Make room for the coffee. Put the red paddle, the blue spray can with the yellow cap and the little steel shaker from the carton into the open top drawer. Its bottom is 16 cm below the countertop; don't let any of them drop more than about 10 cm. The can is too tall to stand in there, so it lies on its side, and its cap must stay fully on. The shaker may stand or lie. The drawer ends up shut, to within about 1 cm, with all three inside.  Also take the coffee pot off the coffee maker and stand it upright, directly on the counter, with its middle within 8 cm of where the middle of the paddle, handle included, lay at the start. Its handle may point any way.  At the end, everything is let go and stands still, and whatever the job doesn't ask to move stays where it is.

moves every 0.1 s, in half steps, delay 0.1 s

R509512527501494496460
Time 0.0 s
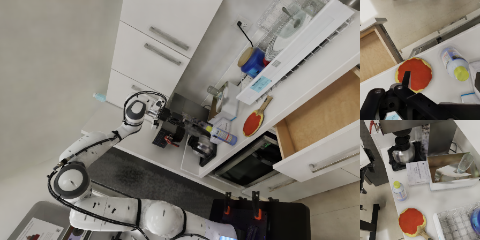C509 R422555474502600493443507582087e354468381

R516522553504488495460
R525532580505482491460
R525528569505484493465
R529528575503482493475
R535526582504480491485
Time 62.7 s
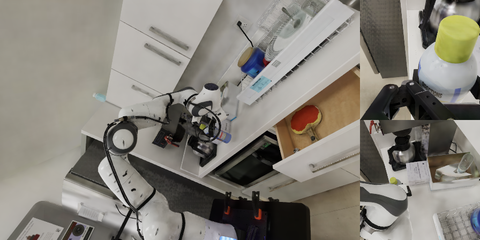C509 R421599498428554545552499585066e401486403

hold
R513502473494500493490
R527502446488498487490
R539504421484496479490
R534504427484496479490
R538506422483496476490
R543512420482494474490
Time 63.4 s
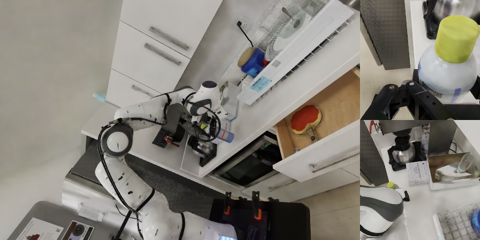C509 R426598489432560542553500585066e398484401

R551518412480494469490
R543518431484496475490
R552518432485496473490
R559522430484496470490
R568526423482496468490
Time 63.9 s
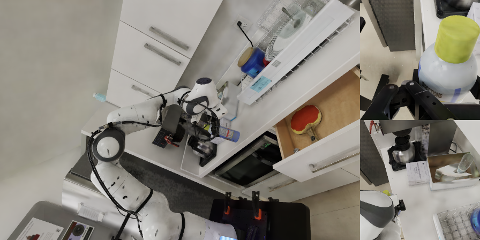C509 R433600476439571535551501586066e394480398

R556520438485496473490
R560520439485496473490
R567522438485496471490
R578526431484496468490
R564522445487496473490
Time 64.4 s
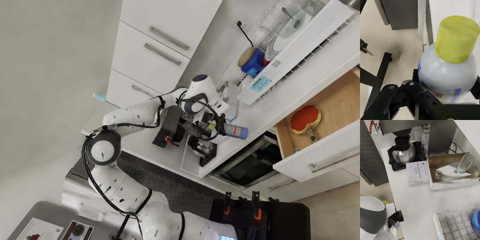C509 R443602465449581529551501586066e392479396

R568522445487496473490
R575524445485494471490
R586528438484494468490
R571522450487496473490
R572524451487496473490
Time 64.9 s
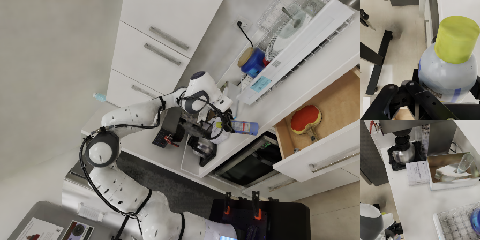C509 R454605456460588524550500586066e392479395

R578528448487496473490
R587532441485494471490
R571530454488494476490
R574536453488494476490
R581542452487494473490
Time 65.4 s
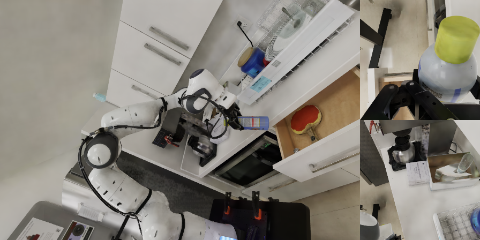C509 R464608447470593519551499586066e393479394

R590548444485492471490
R574542458488494476490
R574546458487492478490
R579548455486492475490
R588554448485492473490
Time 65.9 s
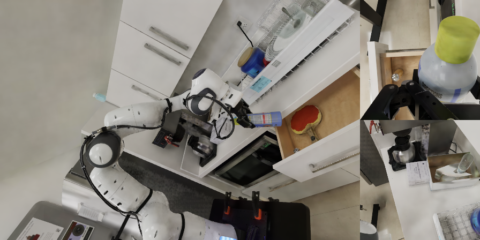C509 R474614438480597513550499586066e396481394

R574546462488492476490
R574552462489492479490
R577556461487492478490
R585564456486490475490
R573552466489490479490
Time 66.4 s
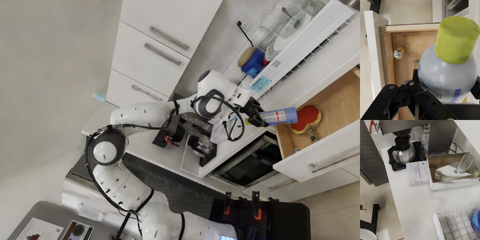C509 R484621429490599507550499586066e401483394

R574558468489490479490
R579562468487490478490
R586570464486490475490
R574560475488490481490
R575566477488488481490
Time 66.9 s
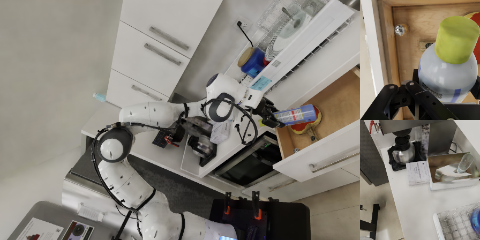C509 R492631421499600502551499586066e407488395

R579570479488488481490
R585576474485488477490
R573564483488488481490
R572570485488488481490
R576574486488488481490
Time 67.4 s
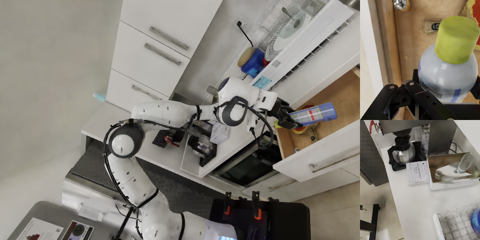C509 R499641415506600498550499587066e414496397

R582582482487488478490
R571568488487488482490
R570576490487488482490
R572580491486486482490
R576584491486486480490
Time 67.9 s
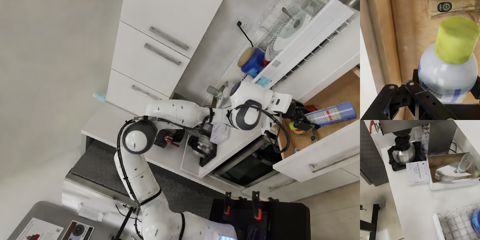C509 R506652410512599494550499586066e421505400

R569572494487486482490
R555572502490486486490
R544566508492486488490
R538560512494486489490
R534544513494486489490
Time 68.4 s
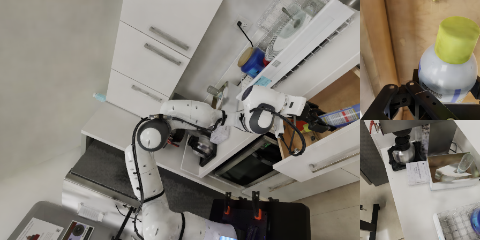C509 R511663407515598491550500586066e425514402

R532540512494486489490
R528540511493486491490
R524544511492486493490
R522546510494486493490
R520546510494486493490
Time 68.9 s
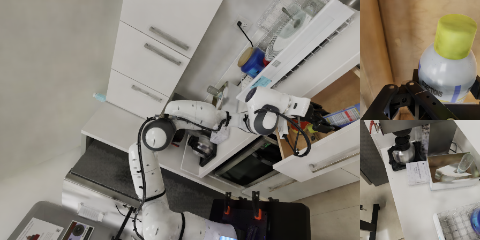C509 R513666408516598491550499586066e427518403

R521546508494488493490
R518548509494488493490
R518542509494488493490
R518538509494486493490
R518532509494486493490
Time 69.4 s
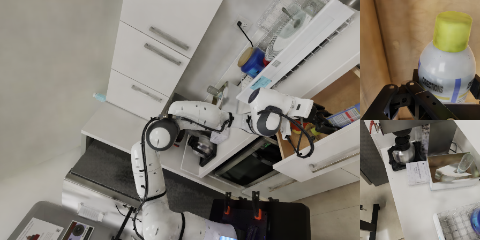C509 R513669408516598491550500586066e428520403

R518528509495486492514
R518526509495486492514
R518526509494486493514
R516524508494488493508
R516524508494488493500
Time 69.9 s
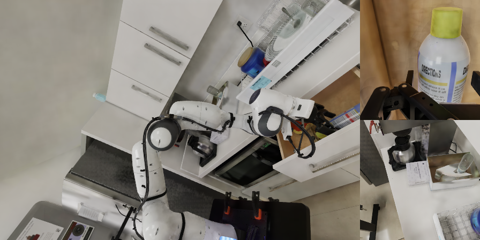C509 R513670408517598491550499586080e428521404

R514524508494488493500
R514526508494486493500
R514526509494486493500
R514526509494486493500
R514524509494486493500
R514524509494486493500
R514524509494486493500
R514524509494486493500
R514524509494486493500
R512524509495488496500
R509518505497492497500
R507510503497494497500
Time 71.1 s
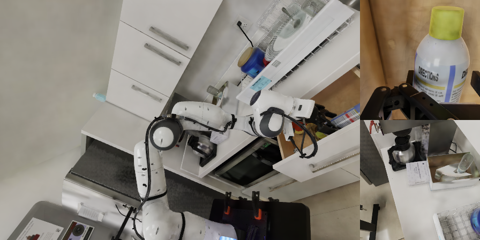C509 R514673409519598490547500589079e429523405

R507502498
R505498498
R504498500
R503498499
hold
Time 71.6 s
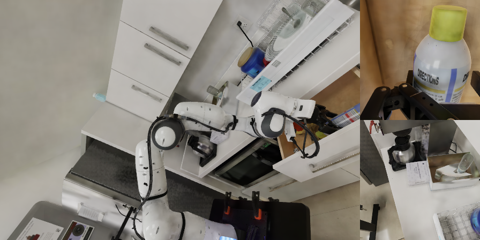C509 R515673409520597490545500589079e429524406

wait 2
R498454499500500500508
R496408500499500502508
R483368489500494504460
R460340476500488511460
R446372473499488513460
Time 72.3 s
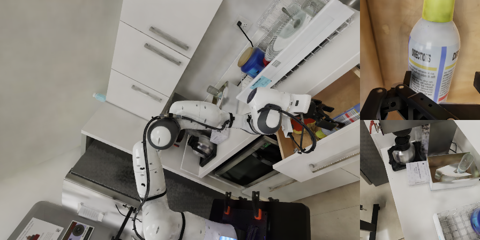C509 R519662409523597490543499590074e426518404

R424380452499480519460
R408390433498472523460
R395392417498462527460
R387384408499456530464
R405408434502466524474
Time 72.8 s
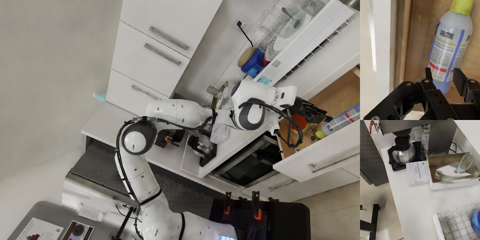C509 R510644397516598490529505596025e418501395

R403408435502464524484
R399410434502460524494
R394426430502456524500
R396436426502456522500
R405452436504460519500
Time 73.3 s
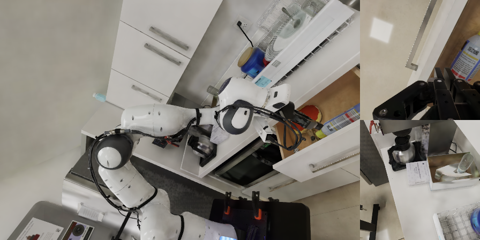C509 R499631383507599492506508600009e410489384

R409488446507464515500
R414518456510464512500
R418538462513468511500
R435558475515474506500
R453572484515478499500
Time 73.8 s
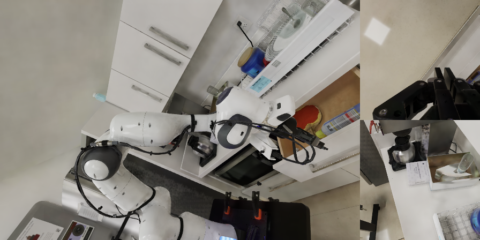C509 R487634372501600495485505599009e407486377

R462586492517482496500
R474568501514488497500
R478572502514490497500
R481574504514490497500
R484582502515488495500
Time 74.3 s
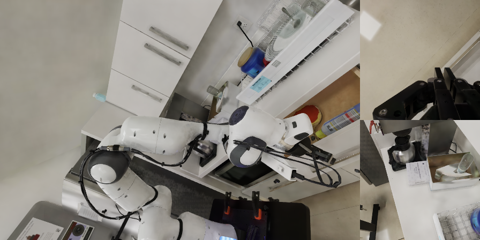C509 R482648370503600501477499597009e412492371

R487564501512492496500
R489570500513492494500
R493574502515492495500
R495584502515490493500
R499566502513494494500
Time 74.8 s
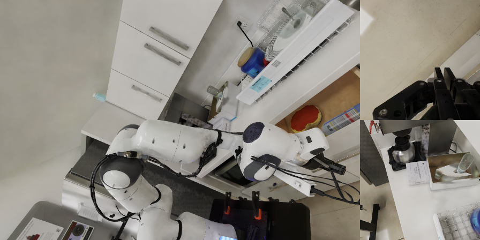C509 R479662369504600507471495596009e419501365

R511554521510496495500
R526540544510496497500
R534520558508496497500
R535508558506496496500
R531500553
